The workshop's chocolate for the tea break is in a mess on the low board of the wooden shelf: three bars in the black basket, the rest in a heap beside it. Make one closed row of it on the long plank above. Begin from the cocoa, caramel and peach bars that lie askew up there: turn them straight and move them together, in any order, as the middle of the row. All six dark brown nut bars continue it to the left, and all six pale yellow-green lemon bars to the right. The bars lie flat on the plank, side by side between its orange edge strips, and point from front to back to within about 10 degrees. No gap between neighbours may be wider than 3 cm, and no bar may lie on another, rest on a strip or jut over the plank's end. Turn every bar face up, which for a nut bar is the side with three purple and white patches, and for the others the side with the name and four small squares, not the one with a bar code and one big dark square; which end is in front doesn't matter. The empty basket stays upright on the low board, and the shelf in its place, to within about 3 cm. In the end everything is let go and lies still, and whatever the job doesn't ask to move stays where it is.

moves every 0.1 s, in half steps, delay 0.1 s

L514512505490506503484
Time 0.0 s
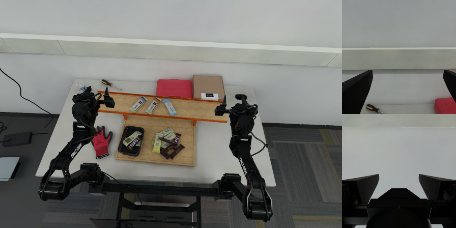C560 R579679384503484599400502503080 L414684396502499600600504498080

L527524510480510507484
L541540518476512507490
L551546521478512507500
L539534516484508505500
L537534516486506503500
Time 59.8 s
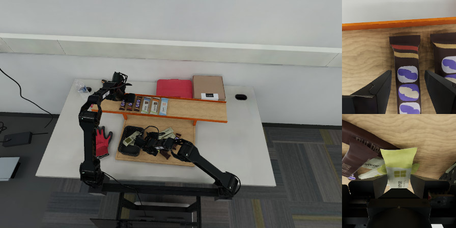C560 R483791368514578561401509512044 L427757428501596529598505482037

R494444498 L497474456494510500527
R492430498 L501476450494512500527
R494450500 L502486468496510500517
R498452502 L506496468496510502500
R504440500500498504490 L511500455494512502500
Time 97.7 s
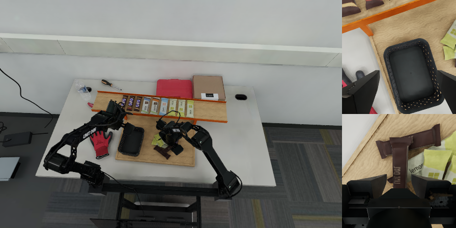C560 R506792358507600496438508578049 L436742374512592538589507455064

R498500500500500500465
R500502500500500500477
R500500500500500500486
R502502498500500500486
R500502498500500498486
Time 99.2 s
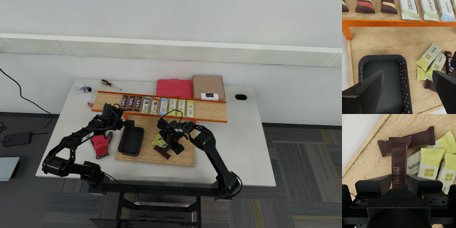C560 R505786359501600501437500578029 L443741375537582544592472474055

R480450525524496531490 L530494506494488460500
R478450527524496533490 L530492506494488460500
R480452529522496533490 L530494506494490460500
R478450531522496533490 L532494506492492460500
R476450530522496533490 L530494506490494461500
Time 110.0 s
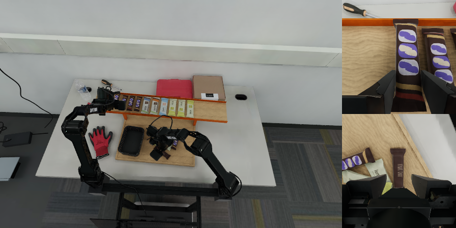C560 R494784348493600502439498421050 L414753420502578563599506489028

R502556498 L500522502498498494490
R500544500 L500520500
R498530500 L500516500
R500526500 L500512500
R498518500 L500506500
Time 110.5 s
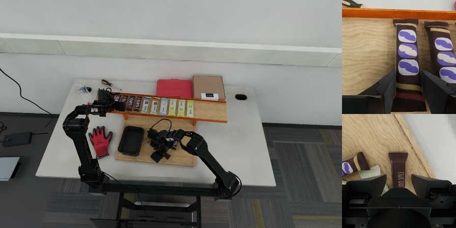C560 R494795348493600502438497421050 L414758420504578562599503490028

R500514500 L500502500
R498506500 L500502500500500500514
R500504498 L502500502500500500509
R498500500500500502463 L500502500500500500506
R502502500500500500463
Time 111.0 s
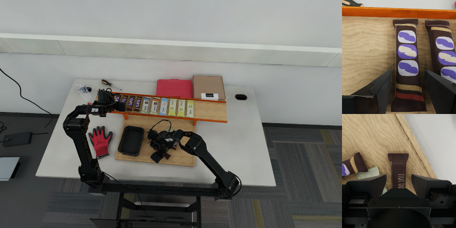C560 R494797348493600502438497421045 L415758420504578562599503490037

R502502500500500500475
R500500500500500500487 L500498500
R498500498500500500487 L500488500
R500500500500500500486 L500474500
R500492500 L508462494488500495500
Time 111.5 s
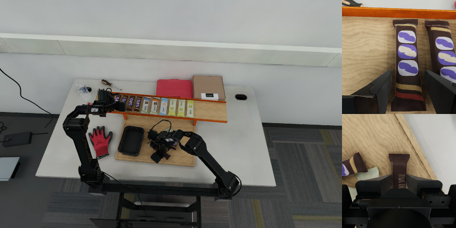C560 R494797348493600502438497421028 L414757420504578562599503490037

R500482500 L517456487475500489500
R500468500508500504490 L536466470467500484517
R500462502518500507490 L554478459467500484517
R500474502516502507490 L538488472479500489511
R502468500521502509490 L538490472477498489500
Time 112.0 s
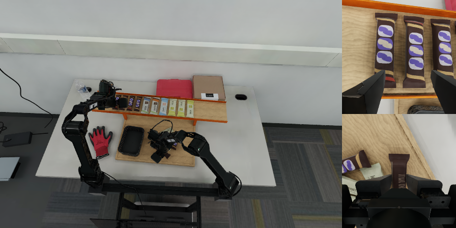C560 R494791348490599508439500421028 L422749414512589544599491492052

R508454498529500512490 L548490463471498486500
R506464500523500509490 L540492471477500489500
R508466502525502509490 L540494469477500489500
R510454499531502512490 L550490463471500486500
R508466500525500511490 L538492472477500489500
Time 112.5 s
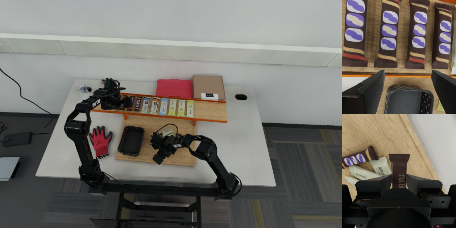C560 R495782348482594528438512422028 L432747408520594526598480496053

R504462504523500511490 L540494471479500489500
R506454506529500512490 L548494463473500486500
R504464504523500509490 L540494471477500489500
R503464510525502509490 L540492469477500489500
R499454514531500512490 L548492465473500486500
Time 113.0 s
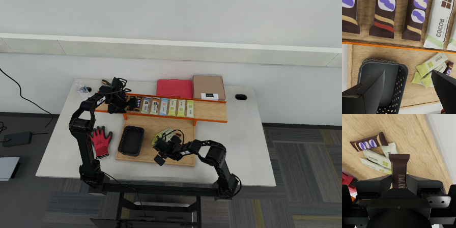C560 R496773349473584548437522426028 L443745399530595505595470501053

R499464512525500509490 L538492472479500489500
R491466517523500511490 L540494471477498489500
R487460523529502512490 L550492465471498488500
R491468519523502511490 L540492471477500489500
R487470519525500509490 L540494469477500487500
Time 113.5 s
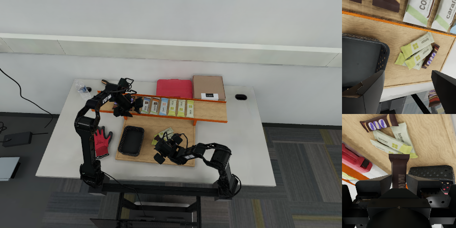C560 R494763354466567566434533433028 L454743391539591485592462510053

R482464527531500512490 L550492465471500486500
R487472523525500509490 L538494472477500489500
R483474523525500509490 L538492470477500489500
R478472531529502512490 L548492463473500486500
R483476523523502511490 L540494471479500487500
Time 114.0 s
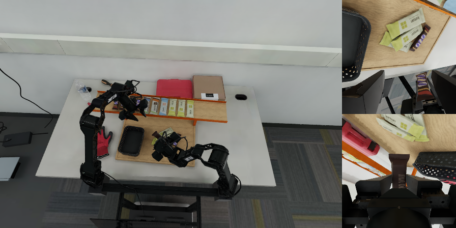C560 R490757360461549578431541440028 L463742384548582468588456519053

R481478523525500511490 L540494467475498489500
R480478529531500512490 L546494465471498488500
R481480523525500509490 L538494472477500489500
R487488517523500509490 L532496474479500489500
R489492517525502511490 L528498472477500487500
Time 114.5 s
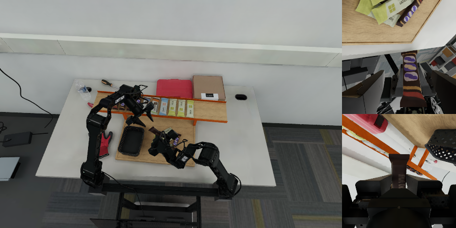C560 R485751366457527586427547450028 L473741376555569452584454529053

R491492517525502511490 L528500470477500489500
R495494510512500505490 L523502477488500493500
L517504481
L513504481
L509502485
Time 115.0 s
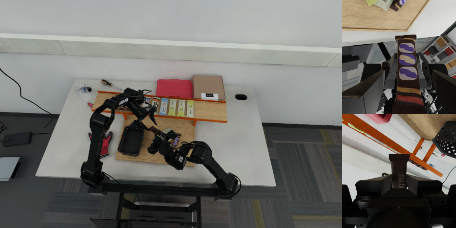C560 R484750369457514589425550456028 L479742370559558445580452535053

L505502492498500500500
L505502492
L506502494
L507504490
L507502492
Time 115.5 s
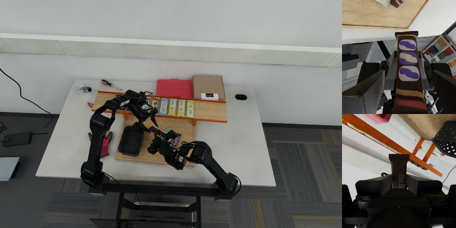C560 R484750369457514589425549456028 L481742367559558444580453536053

L506500494
hold
hold
hold
hold
L500500500500500500460
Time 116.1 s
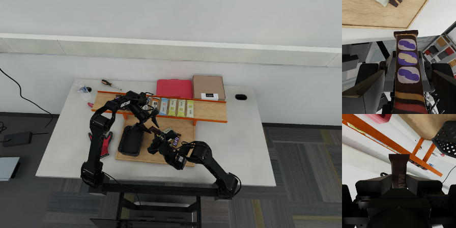C560 R484750369457514589425549456028 L482743367559558444580452535053

L500500498500500500460
L500500500500500500472
L500498500500500500486
L500500502502500500486
L500500500500500500486
R502500500500500500522
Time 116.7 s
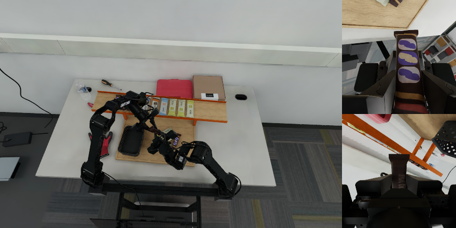C560 R484750369457514589425549456028 L482743366559558444580452535028

R500500500500500500522
R500502500500500500518
hold
hold
hold
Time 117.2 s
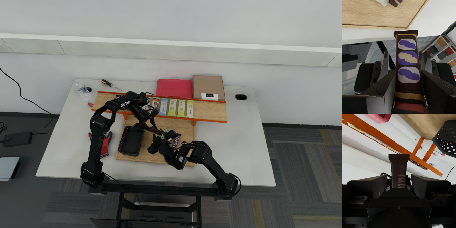C560 R484750369457513589425549456049 L482742367559558444580452535028

R505498490 L493498510508500504490
R511498477 L483494523518500507490
R518498471494504500500 L464486532531500512490
R522498473488506501500 L450482533535500516490
R528500474482508501515 L438480530535500516490
R533500476480508501515 L434480528531500514490
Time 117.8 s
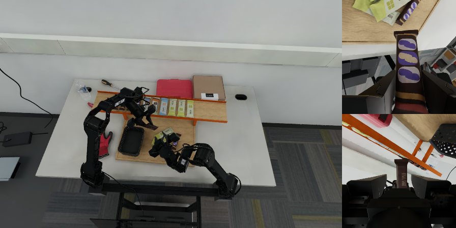C560 R487749363459518589424547455052 L474739372553573457585454526028

R529502482484506501510 L449484519523500511490
R537502490484506503500 L447486521525500511490
R552502495482508501500 L437486522527500512490
R546504497484508501500 L445488521525500511490
R544502497484506501500 L445492521523500513490
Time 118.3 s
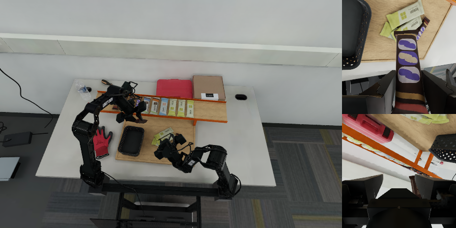C560 R498750360465531588420539454064 L459735378545586475589458516028

R552502499482508503500 L441490526527500512490
R546502499484506503500 L445492525525500511490
R546500501484506501500 L446496527525500513490
R552500501480508501500 L442496534527500512490
R548500503484508501500 L448498529523500511490
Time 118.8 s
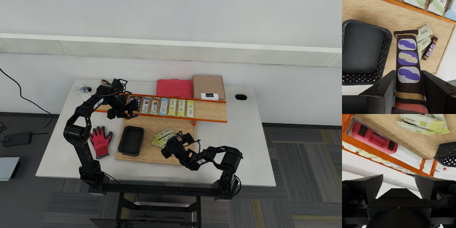C560 R509750360469543585417531454064 L446733384537593494593464507028

R546498503484508501500 L446500531523500513490
R552494503482508501500 L446502535527502512490
R546498503484506501500 L450502535525500511490
R544496501484506503500 L454504535525500511490
R550490505482508503500 L450506539527500512490
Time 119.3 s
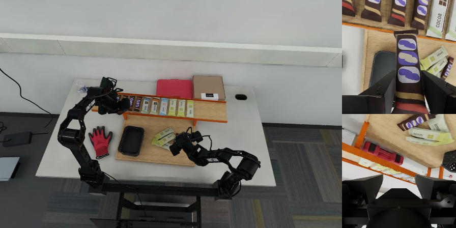C560 R521749361474554580413523456064 L433734393527595514596472500028

R546494503484506501500 L452506537523500513490
R544492503484506501500 L452510539523500513490
R548488505482508501500 L451512547527500512490
R544492503484508501500 L456512541525500511490
R544490503484506503500 L458514541523500511490
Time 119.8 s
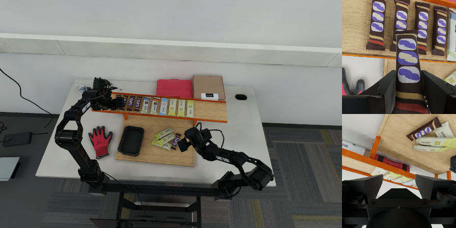C560 R533747361479566572410516460064 L421736403518592535598483495028

R550488505482506503500 L457520545525502513490
R544490505484506501500 L461518542523502513490
R540490504484506501500 L463522542525500513490
R546488505482508501500 L461526546527500512490
R540490504484506503500 L464524540523500511490
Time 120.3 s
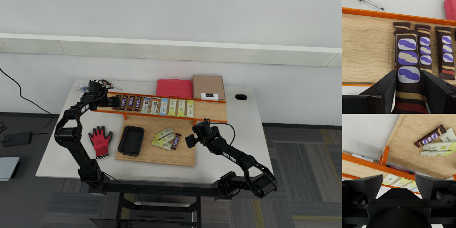C560 R543745362482574565408510463064 L412740412511586551599492492028

R530494504486506501500 L472522536521500511490
R526496504488506501500 L478526529519500509490
R524498503488506501500 L482526525519500509490
R520500501490504503500 L483518521514500507490
R512500499494502500500 L489512515510500505490
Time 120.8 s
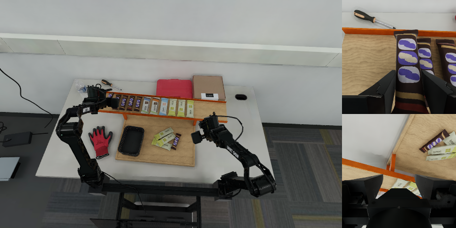C560 R552743363485582555405503468064 L405748421504574567600503491028

R510500501494502500500 L493512508510500505490
R510502501492504500500 L494514506510500505490
R512504499490504501500 L498516504510500505490
R510504499492504500500 L498514504508500505490
R508502502494502502500 L496512502508500504490
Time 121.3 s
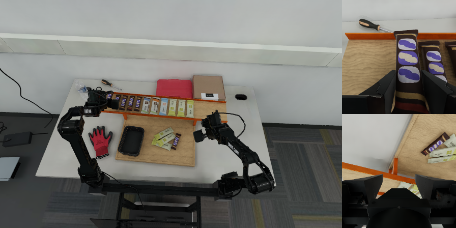C560 R555743363486585550404501471064 L404751423501568573599508492028

R508502502494502500500 L496508504508500504490
R508502502494502500500 L496512504508500504490
R504502500 L496508502506500504490
L498504500
hold
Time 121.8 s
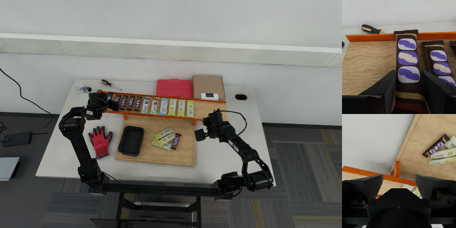C560 R557744363486587547404499473064 L403753424499563577599511492028

hold
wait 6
L498510498500500504490
L498520498500500506490
L498526498
L502524498
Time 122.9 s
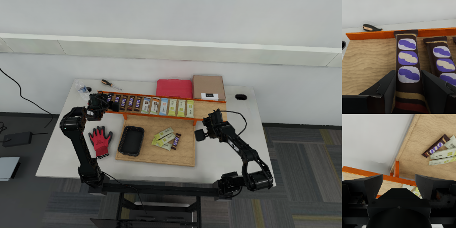C560 R557744363486587547404499473064 L403755424498563578599513492028

L500516500
L498510500
L500508498
L502506498
L502502500498500500514
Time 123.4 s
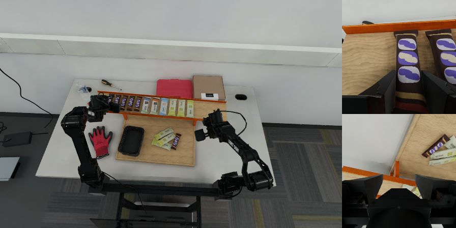C560 R557744363486587547404499473064 L403759424497563577599514492028

L500502498498500500510
L500502498500500500507
L500500500
hold
hold
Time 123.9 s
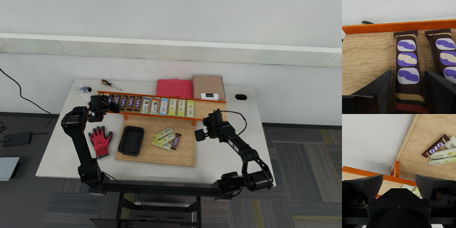C560 R557744363486587547404499473064 L403759424497563577599514492037

L499490486
L498478474
L503472454498502500500
L513468445
L537486450498504498511
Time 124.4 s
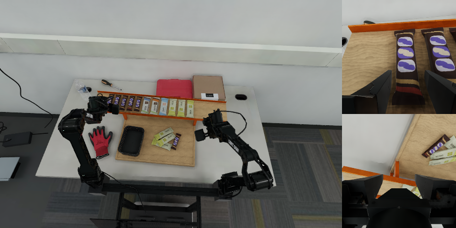C560 R557744363486587547404499473064 L403754418497564577599514492037

L556504461498504498511
L564512466498504498507
L562512468498504500500
L564514470498504500500
L562514472498504498500
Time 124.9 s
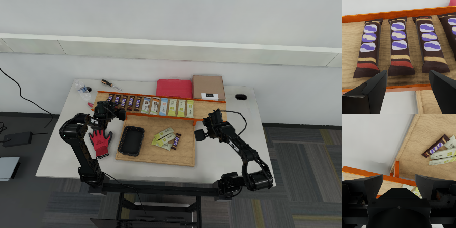C560 R557744363486587547404499473064 L417755408501565576598514487047

L562514470
L564514470498504498500
L564514470
L562516472496504500500
L566518470
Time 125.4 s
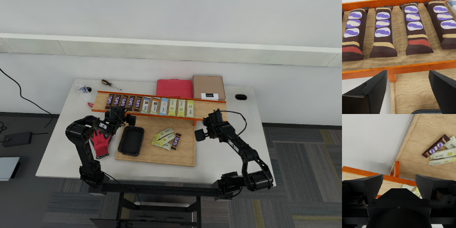C560 R557744363486587547404499473064 L433758401504566575598513483047

L562516472498504498500
L562514472
L562514472498504498500
L562516472
L562516472496502500500
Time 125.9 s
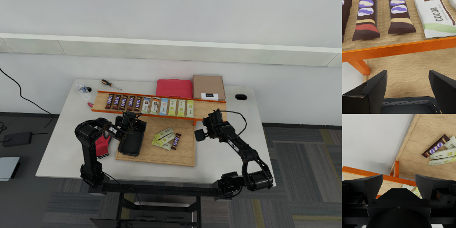C560 R557744363486587547404499473064 L449762394507568573597512479047

L564516472496504500500
L565514474
L564516472498504498500
L564514472
L565514474498504498500
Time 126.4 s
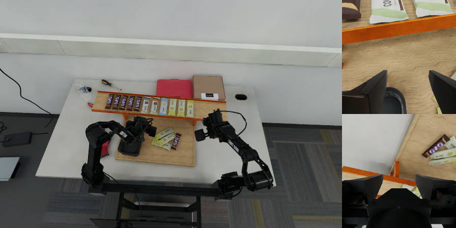C560 R557744363486587547404499473064 L466766387510569572596511476047

L563516474
L566516472498504500500
L565514474498504500500
L564516472
L565516474498504498500
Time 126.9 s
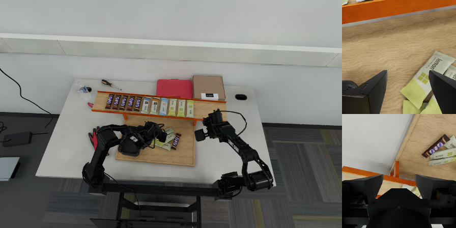C560 R557744363486587547404499472064 L482770380512570570595511472047

L563516474
L564516472496504498500
L566516472
L565516474498504498500
L559516476
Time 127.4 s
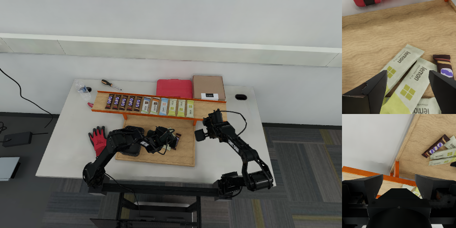C560 R557744363486587547404499473064 L498775373515572568595510469047

L551514479498504500500
L543512481
L533510486
L523508491498500498500
L518508493
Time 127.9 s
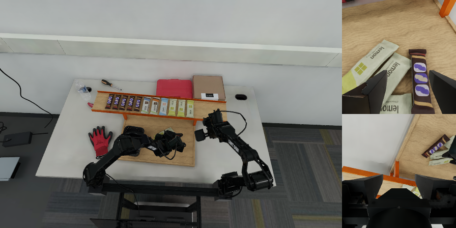C560 R557744363486587547404499473064 L509778368517572567594510466047

L516508495498502500500
L516508495
L512506497
L510506495
L510506495500502500500
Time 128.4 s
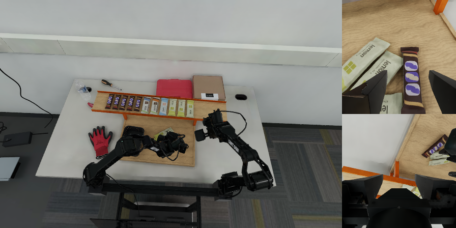C560 R557744363486587547404499472064 L512780367517573566593509465047

L510504497
L510504497
L508502498
hold
hold
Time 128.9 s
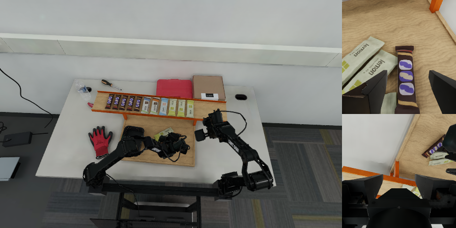C560 R557744363486587547404499472064 L514781366518573566593509464047

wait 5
L500526500
L504550502
L502554502
L500544502
L502532502
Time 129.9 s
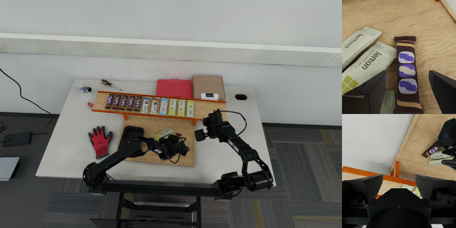C560 R557744363486587547404499472064 L514789366518573566593509464047

L498528500
L498518500
L500510502
L500506502
L500506500
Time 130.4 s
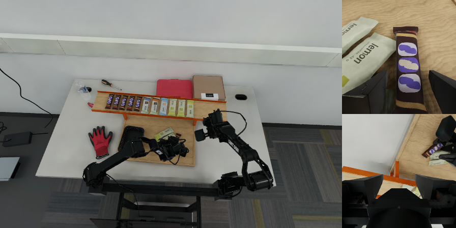C560 R557744363486587547404499472064 L514794366518573566593509464047

L498502500500500500466
L500502500500500500466
L498502500500500500477
L500500500500500500486
L500500500500500500486
